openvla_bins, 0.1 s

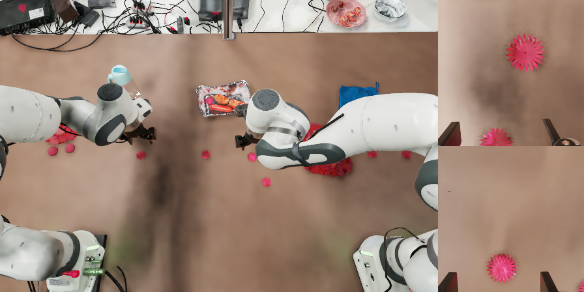R 129 -1 1059, 2 35 94, 98 -17 4, 76. L -307 -17 1112, 0 39 92, 100 -2 0, 76. Camera 1070, -2 -36 -93

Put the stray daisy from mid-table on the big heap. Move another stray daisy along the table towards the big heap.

107 130 130 127 127 123 220 109 126 130 128 128 128 220
